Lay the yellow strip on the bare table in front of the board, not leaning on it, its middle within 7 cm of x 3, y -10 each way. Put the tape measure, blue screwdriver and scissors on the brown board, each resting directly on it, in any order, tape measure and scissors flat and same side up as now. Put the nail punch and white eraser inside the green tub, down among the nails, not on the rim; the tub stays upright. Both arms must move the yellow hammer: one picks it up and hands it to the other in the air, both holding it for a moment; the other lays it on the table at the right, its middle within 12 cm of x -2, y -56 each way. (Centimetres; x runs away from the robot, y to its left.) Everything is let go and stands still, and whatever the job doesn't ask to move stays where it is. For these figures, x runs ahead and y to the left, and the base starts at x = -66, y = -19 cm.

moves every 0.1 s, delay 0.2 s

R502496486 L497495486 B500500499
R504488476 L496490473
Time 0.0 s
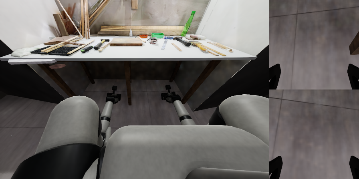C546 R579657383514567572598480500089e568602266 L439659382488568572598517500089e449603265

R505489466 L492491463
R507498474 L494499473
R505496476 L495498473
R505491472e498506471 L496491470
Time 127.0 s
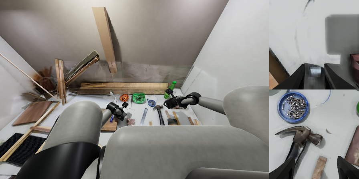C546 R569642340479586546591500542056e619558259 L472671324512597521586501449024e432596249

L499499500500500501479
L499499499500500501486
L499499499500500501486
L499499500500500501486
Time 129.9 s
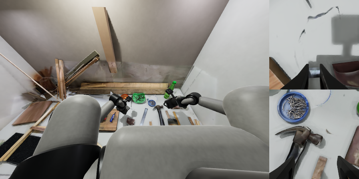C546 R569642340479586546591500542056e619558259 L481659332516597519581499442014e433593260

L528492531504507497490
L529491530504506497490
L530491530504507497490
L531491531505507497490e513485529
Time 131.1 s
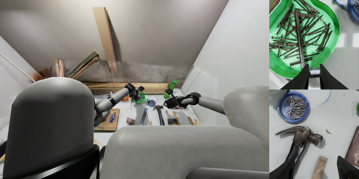C546 R569642340479586546591500542056e619558259 L510656363531592526565499424014e450584287

L514510509501505500490
L509514502499504501490
L508511501499504500490
L509505504501504499490
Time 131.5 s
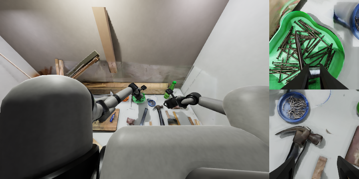C546 R569642340479586546591500542056e619558259 L515660369533591526562500421014e457582292

L508503504501503500490
L507503503
L508501502500503500490
L507501502501503499490
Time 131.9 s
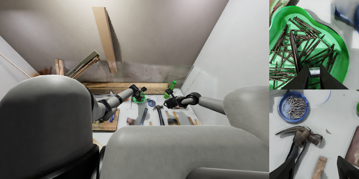C546 R569642340479586546591500542056e619558259 L516665369532591525560500420014e460582293

L506502503
L505502502
L505499500500502500515
L506497500500502500515
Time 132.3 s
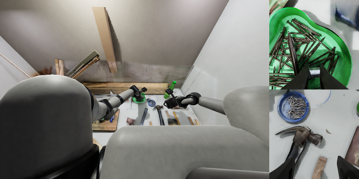C546 R569642340479586546591500542056e619558259 L516667370533591525559501419014e462582293

L505497500500502499514
L505497500
L504498500
L502498501
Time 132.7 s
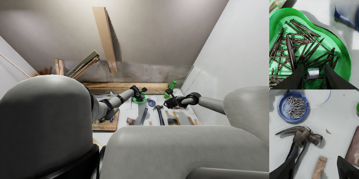C546 R569642340479586546591500542056e619558259 L517667370533591524559500419027e462582293

L502498501
L502498500
hold
hold
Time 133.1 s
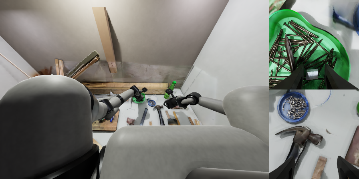C546 R569642340479586546591500542056e619558259 L518667370534591524558500419027e462582293

hold
L500483500
L501467500
L492455497501494498513
L480453493502488498513
L468460485502486499527
L462469478501487501521
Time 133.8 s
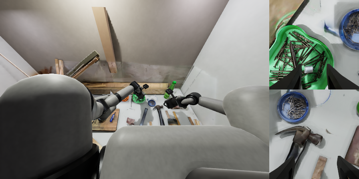C546 R569642340479586546591500542056e619558259 L519652369536589527561499420036e456581292

L474487482500493501512
L488500492
L496504497
L499502498
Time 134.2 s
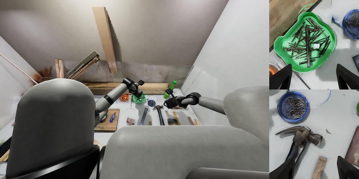C546 R569642341479586546591500542056e619558259 L509640364533588534571501429058e446585285

L498501498
L498501498
L498501499
hold
hold
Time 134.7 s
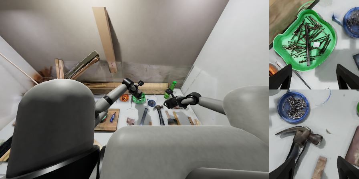C546 R569642340479586546591500542056e619558259 L508641364532588534571501429058e446585284

hold
hold
hold
hold
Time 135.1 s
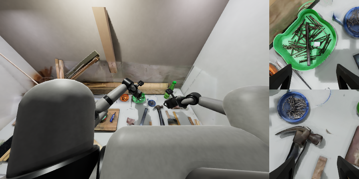C546 R569642340479586546591500542056e619558259 L508641364532588534571501430058e445585284

hold
hold
hold
hold
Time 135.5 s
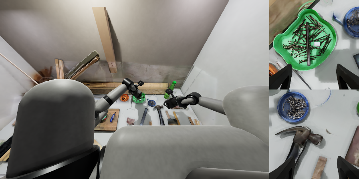C546 R569642340479586546591500542056e619558259 L508641364532588534571501430058e445585284

hold
hold
hold
hold
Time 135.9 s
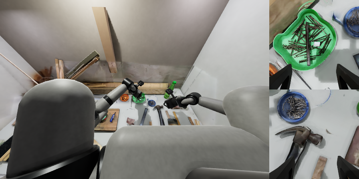C546 R569642340479586546591500542056e619558259 L508641364532588534571501430058e445585284

done
